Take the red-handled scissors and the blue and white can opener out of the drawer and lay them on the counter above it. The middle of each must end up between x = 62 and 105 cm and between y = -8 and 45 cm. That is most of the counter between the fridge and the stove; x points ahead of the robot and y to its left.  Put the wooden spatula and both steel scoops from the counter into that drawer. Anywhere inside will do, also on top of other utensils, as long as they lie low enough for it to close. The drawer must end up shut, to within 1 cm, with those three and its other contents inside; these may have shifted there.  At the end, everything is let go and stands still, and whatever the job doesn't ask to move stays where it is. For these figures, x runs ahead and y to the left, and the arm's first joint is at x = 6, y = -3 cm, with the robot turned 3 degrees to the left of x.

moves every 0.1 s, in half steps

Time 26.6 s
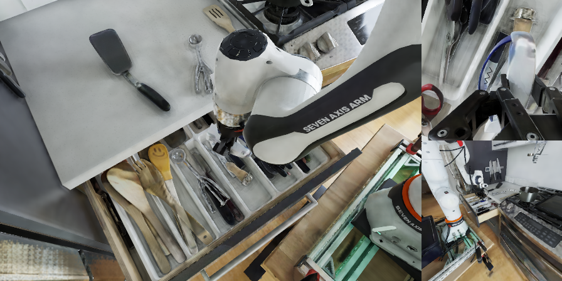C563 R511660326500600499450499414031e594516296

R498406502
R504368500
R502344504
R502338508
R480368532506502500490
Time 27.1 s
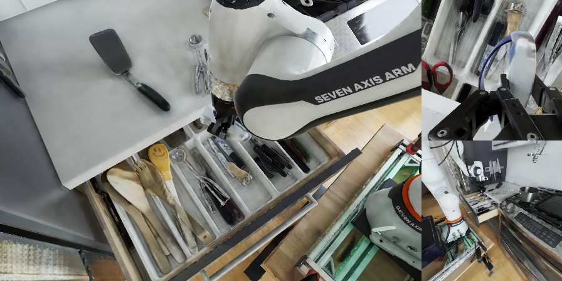C563 R508639329499600500450499414031e601514288

R460402558506506504490
R436448584506510504490
R422482604504514504490
R410504618504516502490
R400514622504516504490
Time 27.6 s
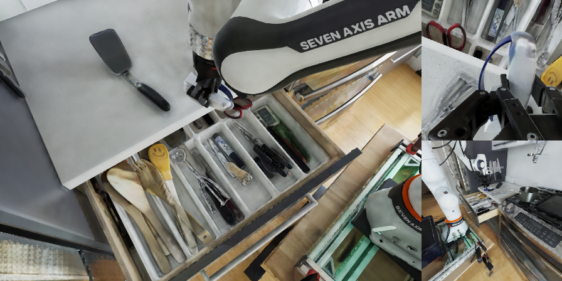C563 R496628343493600504445500416031e599515292

R390516624504516504490
R386516624506516506490
R388518618506518508490
R394522614508518508490
R414540592506514506490
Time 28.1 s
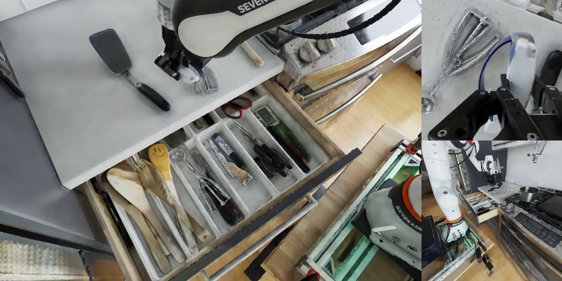C563 R478630364488599508439499421031e586522309

R430556574504510502490
R452564548502506500490
R466562530
R476554518
R484544512
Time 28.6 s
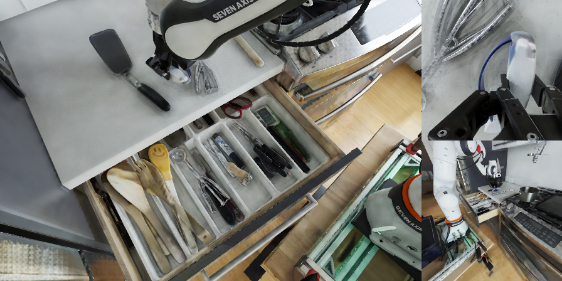C563 R472641371488599507437498422031e578529318

R488534508506504500490
R492526508506504500490
R494516506506504498490
R496510506504504498490
R498504506
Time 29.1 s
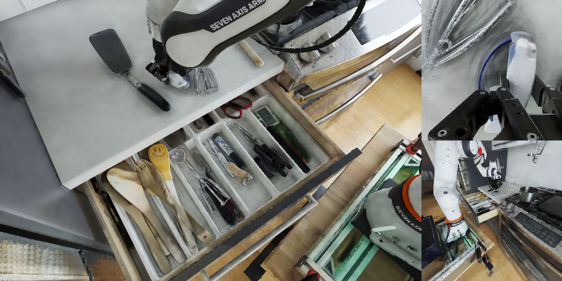C563 R471645371488599508437498422030e576531319

R498502506
R498502506
R498502506
R498502504
R498502502
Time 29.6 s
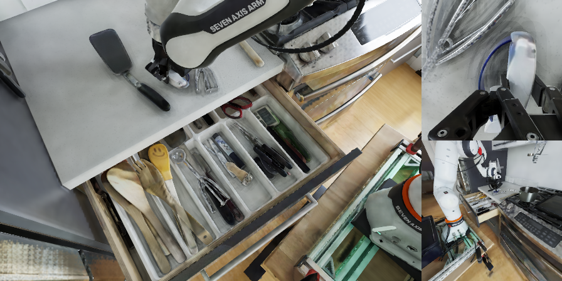C563 R471645372488599509436499423030e576531319

hold
hold
R500500502500500500514
R500500502500500500512
R500500500500500500512
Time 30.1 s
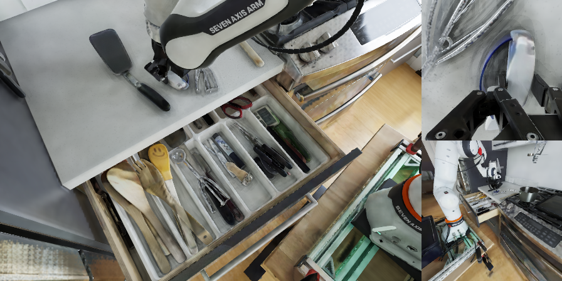C563 R470645372488599510436500423039e575531319

R500500500500500500507
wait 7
R504474496
R508448494
R510418492
R514396490
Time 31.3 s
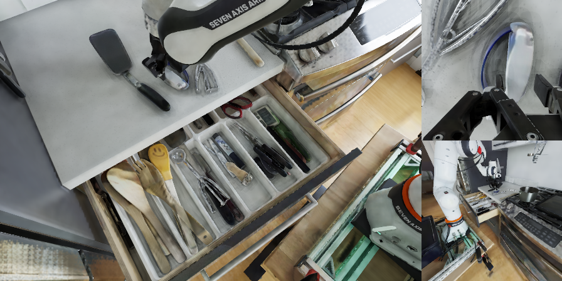C563 R470640373487599511435500424043e576530318

R524404494496506498500
R534424502494512496500
R546458518488526494500
R556482534486540492500
R562498546484548492495
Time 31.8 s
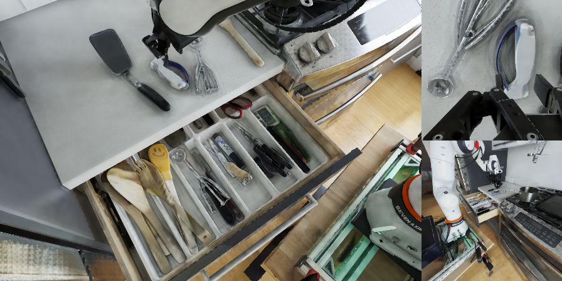C563 R475630377492599511425501433042e580527316

R562506552482552492495
R558508550482550494494
R552510548482550494500
R542510540484544496500
R534508532484540496500
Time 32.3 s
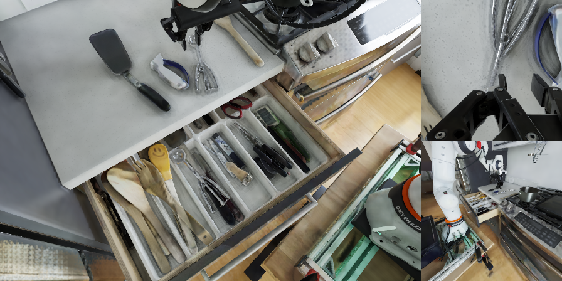C563 R486631388498600506409501459036e581528319

R526506522486532496500
R520502516488526498500
R512500506490516498500
R506500500490512500500
R502498496490506500500
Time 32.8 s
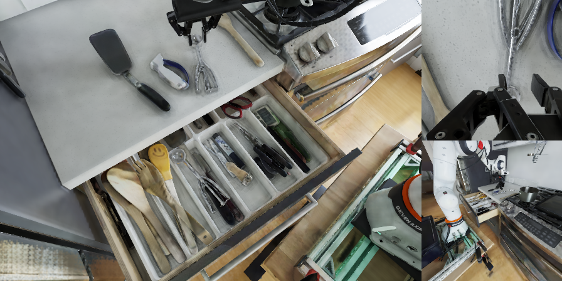C563 R489632392500600503404501471036e580529321

R502498494492504500500
R502498494492502500500
R502498492492502500500
R502498492492502500500
R502498494494502502500
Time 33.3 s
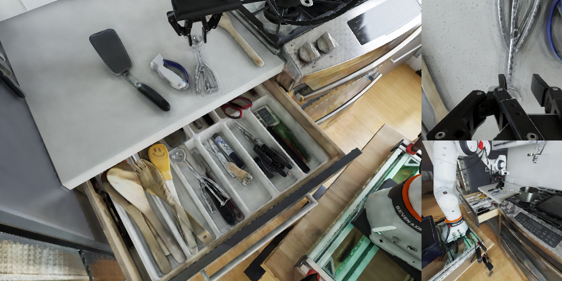C563 R490632392501600501404501473036e580529321

hold
hold
hold
R498500496
hold
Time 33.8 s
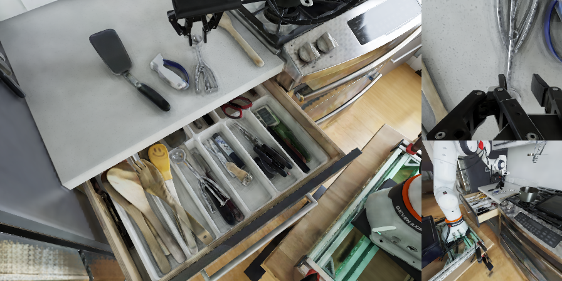C563 R490632391500600500404500474036e580529321

hold
hold
hold
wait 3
R502518498500502500500
R506536496500506500500
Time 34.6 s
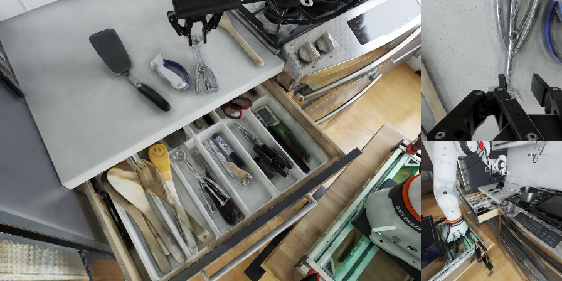C563 R490633391500600499404500473036e580529322

R506552496500506500500
R504562498502508500500
R502556500502506502500
R500548502504506502500
R500534504504506502500
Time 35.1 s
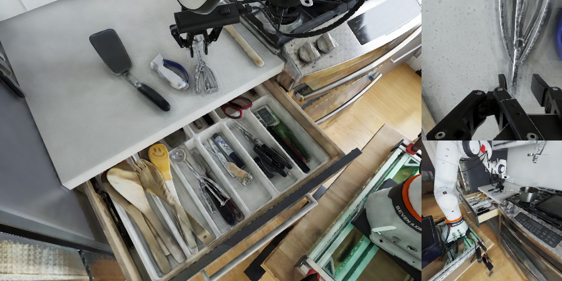C563 R490642390501600497404500474036e578532324

R502526504506506502500
R502520504506506502500
R504518504506506502500
R504512506506504500500
R504508506506504500500
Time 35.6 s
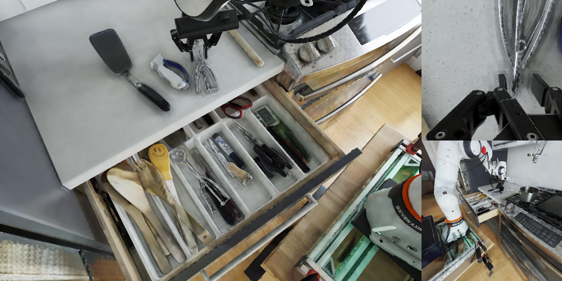C563 R490645390500600497403500474036e578533325

R504506506506504500500
R502504506506504500500
R502504506506504500463
R502504506506504500463
R504504506506504500466
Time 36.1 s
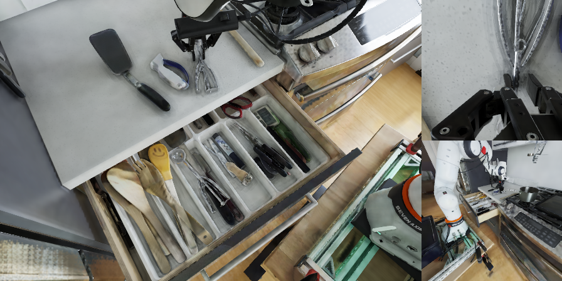C563 R490645390500600498403499475019e578533325

R504504504506502500475
R504502502504502500485
R504500498502500500491
R504500498502500498491
R506500498500500498491
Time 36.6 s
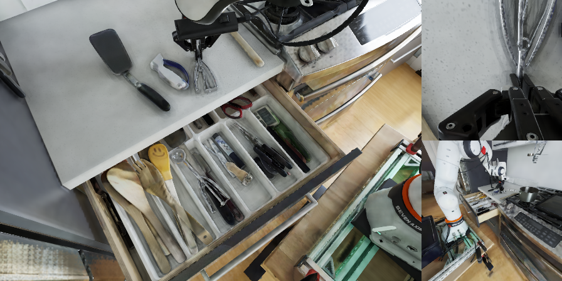C563 R490646391500600500403500476009e577533325

R506500496
R506500496
R504500496
R504500498
R502480498
R502462498
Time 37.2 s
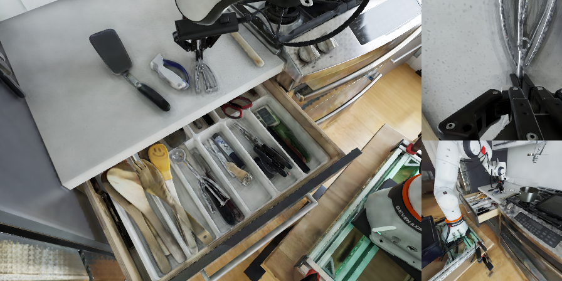C563 R490646391500600500403500476009e578532324

R502440498
R500420498
R498416498
R494420500
R492436500
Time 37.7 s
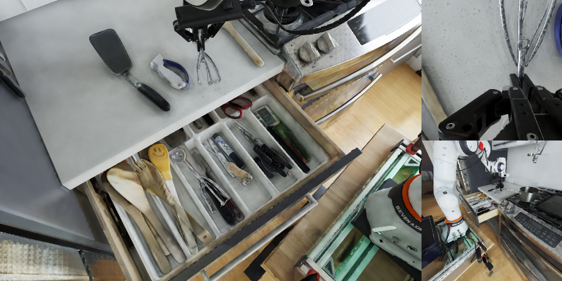C563 R492636391501600501403501476009e580529321

R490452500
R488468500
R486478500
R486482500
R484482500
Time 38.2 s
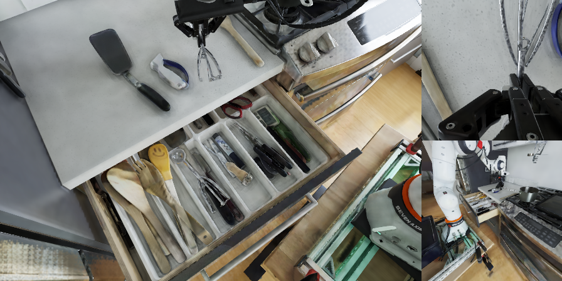C563 R492633391501600501403502477009e581528320

R484484500
R486490502
R490498500
R492504500
R496508500
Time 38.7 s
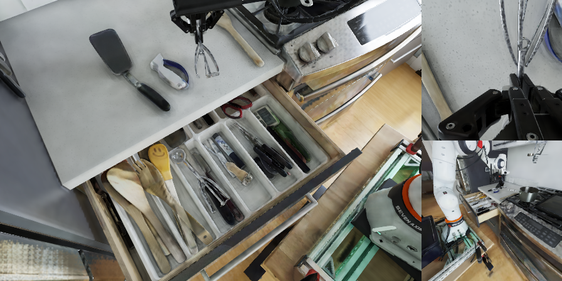C563 R490630391500600500403500476009e581528320

R498508502
R500504502
hold
hold
hold
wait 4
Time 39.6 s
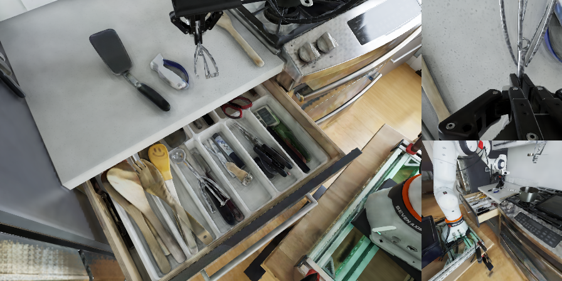C563 R490631391500600499403500476009e581529321

R510500476502496500491
R518500450502492500491
R536502408502486500491
R552502374502480502491
R566500350504478502491
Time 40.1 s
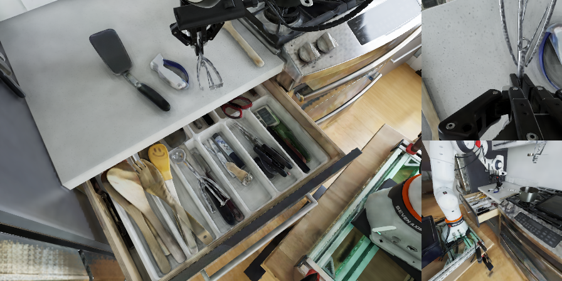C563 R492632380501600497405500469009e583525316

R576498340504476502491
R582496336506476502491
R584498338506476504491
R584500340506476504491
R584500342508476504491
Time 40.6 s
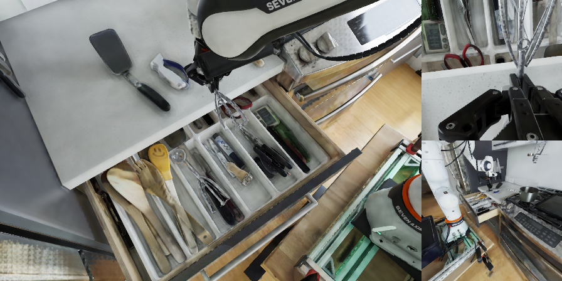C563 R501633350502600496411500454009e594516299

R580518352508476504491
R574536362508474506491
R562576394506482506491
R552610422504490504491
R536634458
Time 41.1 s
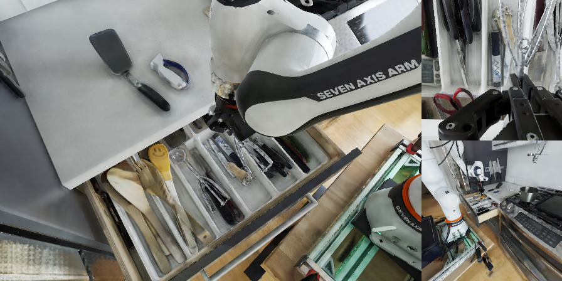C563 R512644327502600498418501442008e601514289

R520644482
R506638496
R498628500
R494604502
R494584504
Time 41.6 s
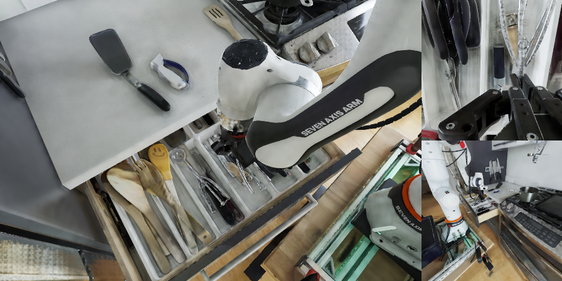C563 R514667325502600498419500442008e590518300

R494566506
R494554508
R492542508
R490534506
R490522504
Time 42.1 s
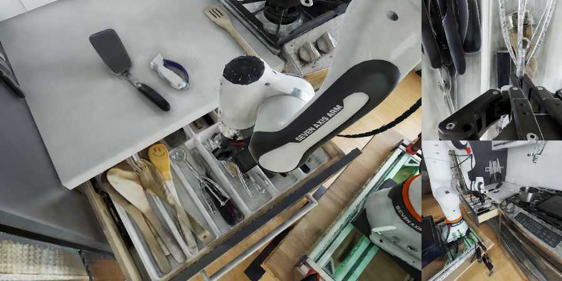C563 R515676326502600497419500442008e584521306

R488512502
R490506500
R490502500
R492502500
R492502500
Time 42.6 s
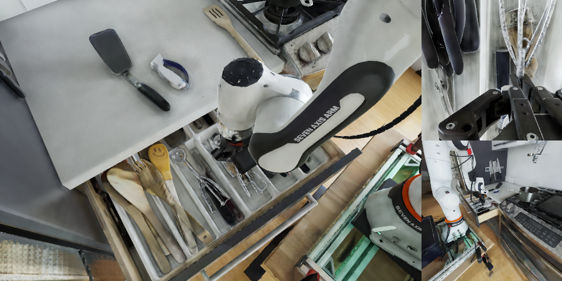C563 R514677326501600498418500442008e583522307

R494502500
hold
hold
hold
hold
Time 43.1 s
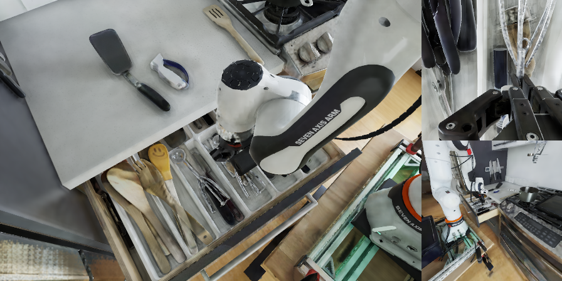C563 R513677326501600499418500443008e582522307

R502500500498500500517
R502502500498500500517
R502502500498500500517
R502502500498500500508
hold
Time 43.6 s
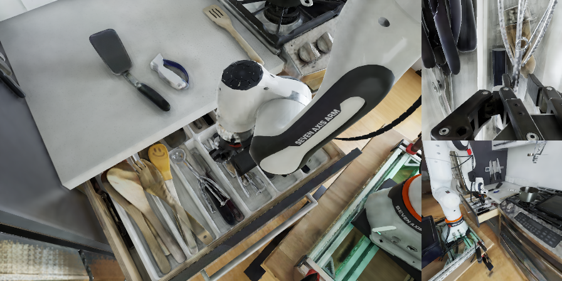C563 R513677326501600499418500443025e582522307

hold
hold
hold
hold
hold
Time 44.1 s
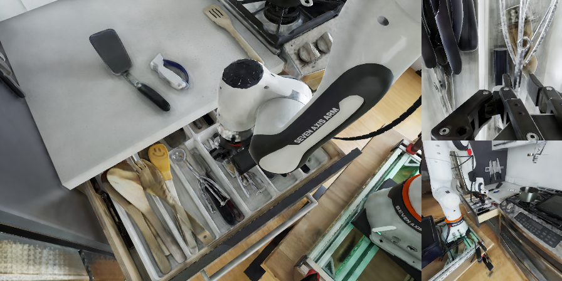C563 R514677326501600499418500443025e582522307

hold
R498476496
R498452498
R500422500
R506398504
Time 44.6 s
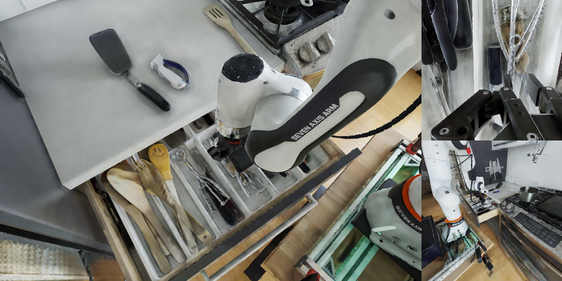C563 R512673326499600497418497443025e585521305

R512398518506498498500
R516408530510496500500
R520436556518494506500
R524460576524492512500
R528480570524492512500
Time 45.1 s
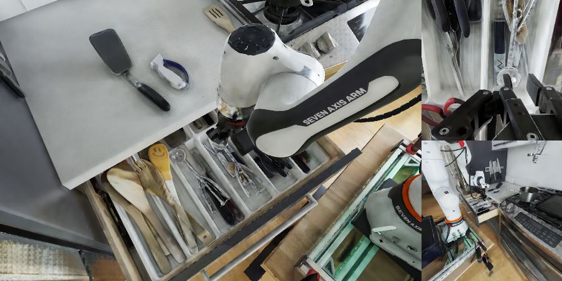C563 R510661334494600504420497441025e593517299

R530492578526492514500
R526494576526492516500
R522494568524494514500
R518494558520496512500
R514496546516498512500
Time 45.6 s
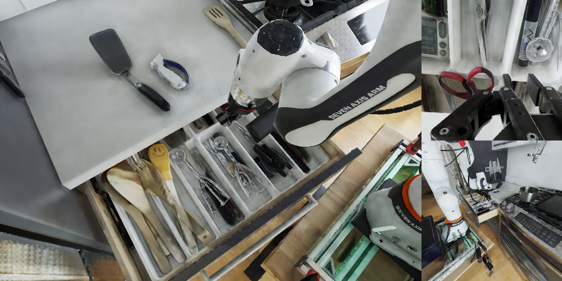C563 R513660348484597518424499435025e594517301

R510498538514498510500
R510500530510500508500
R508502522508500506500
R506502518508500506500
R504502518508500506500
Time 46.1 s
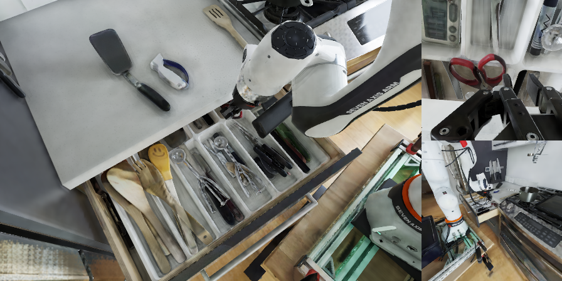C563 R514660354479595523425500434025e595517304

R502500520506502506500
R500500518504502504500
R498500516504502504500
R496500514504502504500
R496500510
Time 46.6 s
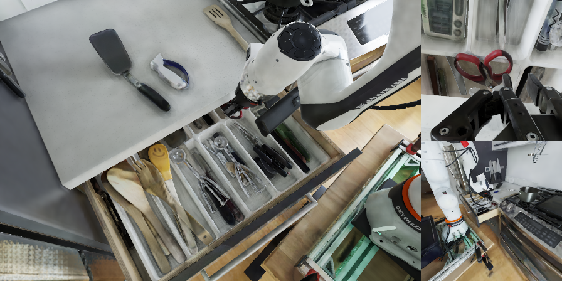C563 R515660356477594526426500433025e595517305

R496500506
R496500504
R496498502
R496498502
hold
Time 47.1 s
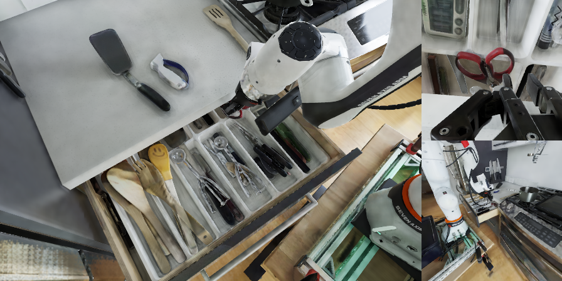C563 R515660357477594526425500434025e594518306

hold
hold
hold
hold
hold
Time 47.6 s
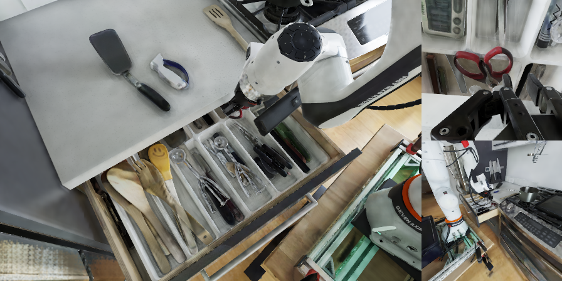C563 R514660357476593527425500434025e594518306

hold
R498516504502498500500
R496530506502496502500
R492544510
R488550512
R486542510
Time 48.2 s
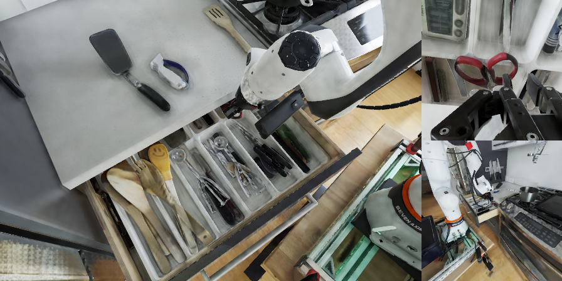C563 R515665358476593528426501433025e591520310

R482536508
R482528508
R484524506
R486516506
R488516504
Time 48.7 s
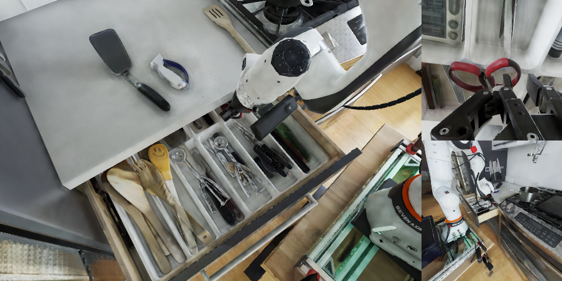C563 R513670360476593527426500433025e586524315

R488516504
R490516504
R490516504
R492510502
R492506500
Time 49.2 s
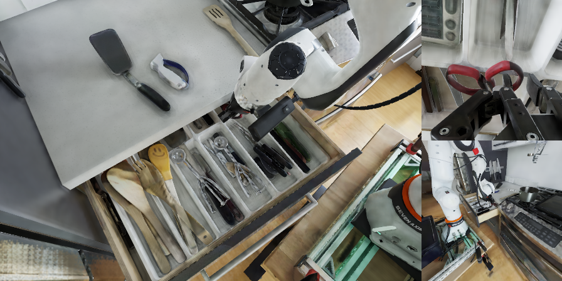C563 R512673360476593527426501433025e583525317

R494502500
R494498498
R496498498
R496498498
hold
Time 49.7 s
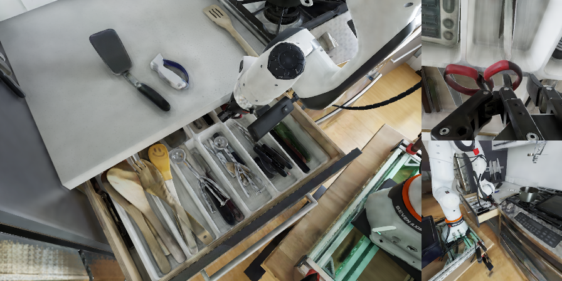C563 R512673360475593527426500433025e583526317

hold
R498500500502500500474
R500500500502500500474
R500500500500500500477
R500500502500500500486
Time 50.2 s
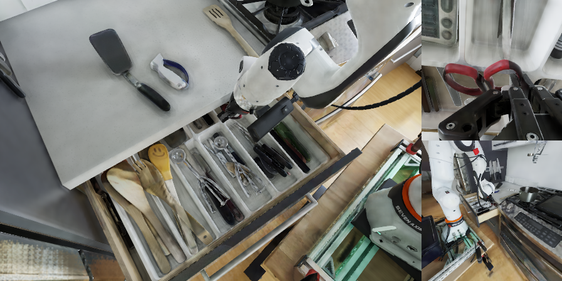C563 R511673360475593527426500433008e583526317

R500500502500500500491
R500500502500500500491
R500500502500500500491
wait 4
R508486490
R516470478
R524454464496500496491
R532450460496498496491
R542440450494498492491
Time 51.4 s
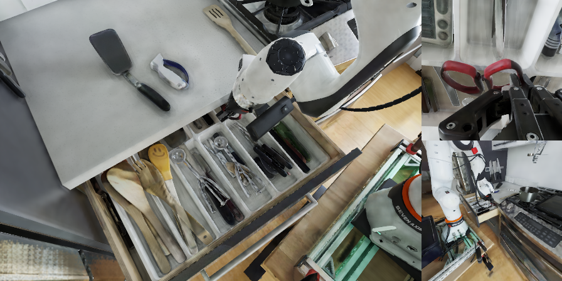C563 R511670358475594525425498434008e585524314

R550444456496498490492
R570434444492498484492
R586422430490496480492
R602410410484496476492e620442334
R594422418488494478492e606452352
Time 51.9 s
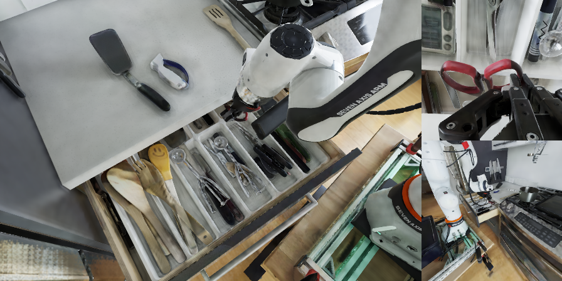C563 R515662351481596518424497435008e594517303

R606412400484494476492e630458342
R608400386482494476492
R586418410488494484492
R586414414488494484492
R580406430492496490492
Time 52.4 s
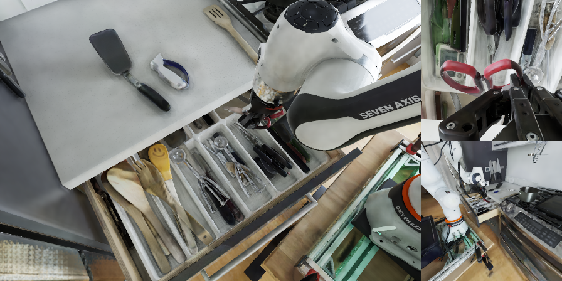C563 R527648336492599508425500434007e612513283

R572388436496498494492
R552380456504498502492
R540380470510498508492
R534400480510498510492
R532420484508498508492
